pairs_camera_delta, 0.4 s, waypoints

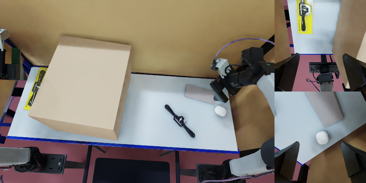R 379 0 789, -30 14 94, 70 -63 32, 87. L -443 -55 615, 2 -3 100, 100 6 -1, 87. Camera 860, 3 -40 -91

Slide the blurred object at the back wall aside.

R: position x=-43 y=+0 z=+116 rotation rx=+4.1 ry=-16.4 rz=-23.3
